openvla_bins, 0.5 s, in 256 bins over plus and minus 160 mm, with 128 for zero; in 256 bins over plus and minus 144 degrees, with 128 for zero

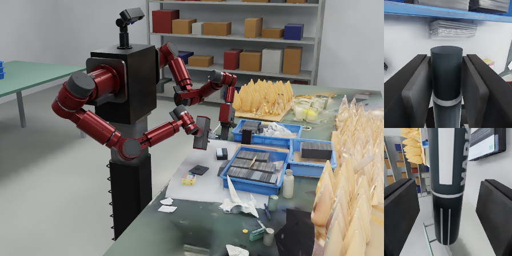R 74 37 1973, 27 11 95, -13 99 -8, 46. L 155 40 1961, -14 99 -9, -27 -12 -95, 22. Camera 869, 0 -94 -34

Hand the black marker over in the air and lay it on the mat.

118 127 106 128 128 128 145 143 118 212 138 131 125 53
